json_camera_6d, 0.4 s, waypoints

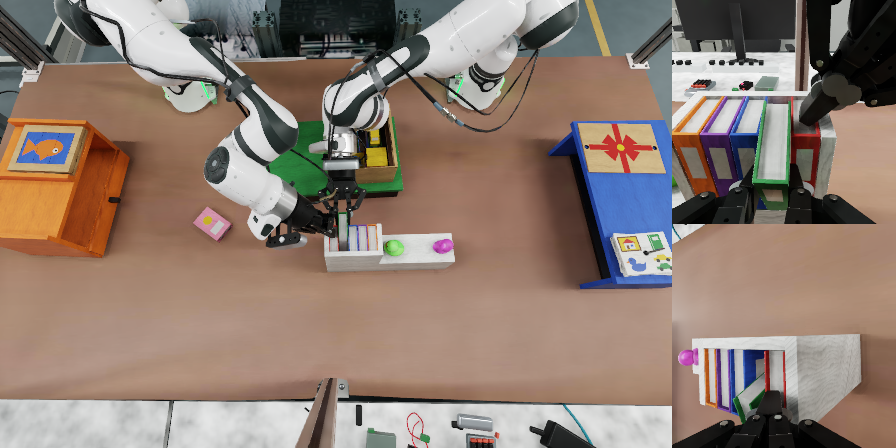R -13 22 861, 57 38 73, -82 19 54, 0. L 19 -6 916, 3 100 8, -100 3 1, 25. Camera 1049, -1 -32 -95
{"right": {"position": [-0.013, 0.022, 0.861], "rotation": [-0.064, 0.907, -0.417, -0.818, 0.192, 0.543], "gripper": 0.000}, "left": {"position": [0.019, -0.006, 0.916], "rotation": [-0.005, 0.079, -0.997, -1.000, 0.028, 0.007], "gripper": 0.025}}

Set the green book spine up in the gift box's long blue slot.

{"right": {"position": [-0.012, 0.029, 0.863], "rotation": [-0.054, 0.904, -0.424, -0.829, 0.196, 0.524], "gripper": 0.000}, "left": {"position": [0.017, -0.079, 0.899], "rotation": [-0.004, 0.094, -0.996, -1.000, 0.026, 0.006], "gripper": 0.000}}
